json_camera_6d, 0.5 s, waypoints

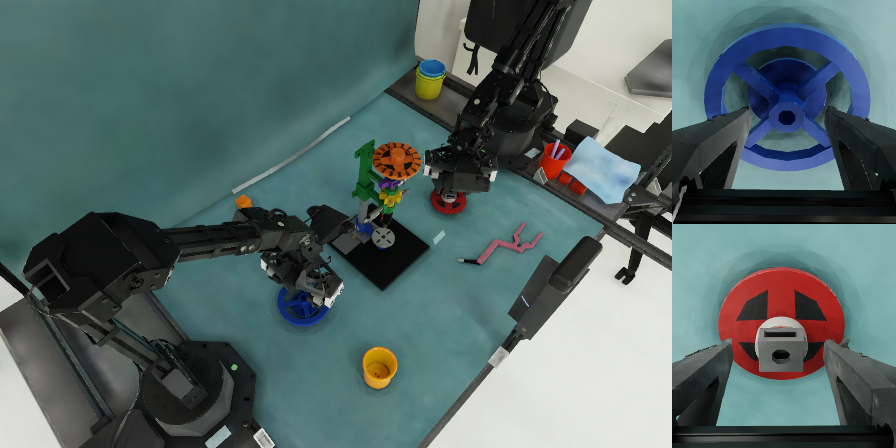R 266 -79 1029, 0 60 80, -99 -10 8, 52. L -63 136 865, 0 60 80, 84 43 -32, 45. Camera 824, 0 -60 -80
{"right": {"position": [0.266, -0.079, 1.029], "rotation": [-0.126, 0.794, -0.595, -0.992, -0.099, 0.078], "gripper": 0.052}, "left": {"position": [-0.063, 0.136, 0.865], "rotation": [0.540, -0.676, 0.501, 0.841, 0.433, -0.324], "gripper": 0.045}}

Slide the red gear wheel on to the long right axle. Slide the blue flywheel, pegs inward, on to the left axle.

{"right": {"position": [0.265, -0.073, 1.039], "rotation": [-0.129, 0.793, -0.596, -0.992, -0.103, 0.077], "gripper": 0.053}, "left": {"position": [-0.063, 0.143, 0.874], "rotation": [0.536, -0.679, 0.501, 0.844, 0.430, -0.321], "gripper": 0.046}}
